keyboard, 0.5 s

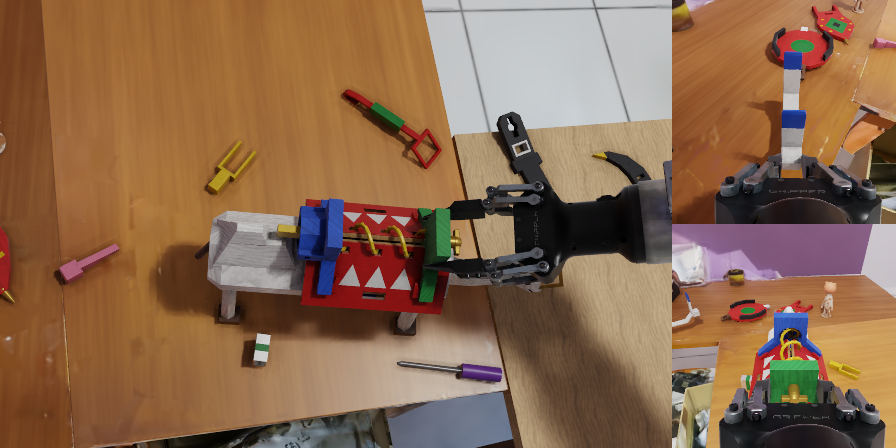R 196 688 244, -87 49 4, 4 0 100, 48. L -161 823 -119, -40 71 58, 82 -1 58, 22. Camera 872, 13 93 35, 99 -14 0

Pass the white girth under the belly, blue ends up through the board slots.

R> x45 L> r11 x22
